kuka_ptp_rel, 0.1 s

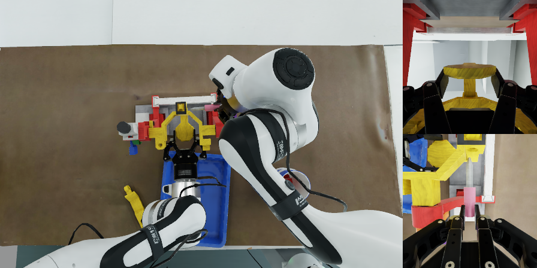R joints 19 20 7 -86 10 117 -70, 618 -48 215, 6 27 -96, 100 6 8, 17. L joints 7 19 -59 -133 123 113 39, 552 61 124, 97 4 -23, -5 100 0, 64. Camera 459 2 858, 12 0 -99, -1 -100 0

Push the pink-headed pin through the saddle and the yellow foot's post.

R: PTP_REL {A1 -0.20, A2 0.01, A3 0.22, A4 -0.02, A5 0.07, A6 0.07, A7 -0.02}
R: GRIP(0.0)
L: GRIP(23.7)
